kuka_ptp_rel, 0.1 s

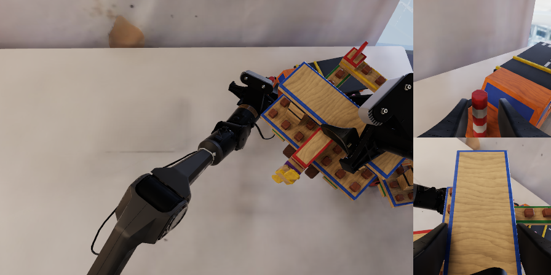R joints 5 67 -74 35 57 -52, 311 -175 363, 66 48 -57, 67 -73 16, 63. L joints -38 148 -117 -20 -14 18, 573 -123 100, 82 -52 -24, -54 -84 -1, 28. Camera 10 47 845, 48 0 -88, -1 -100 0

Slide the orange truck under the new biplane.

R: GRIP(22.6)
L: PTP_REL {A1 0.04, A2 0.86, A3 -1.65, A4 -1.73, A5 0.71, A6 1.78}
L: GRIP(29.0)
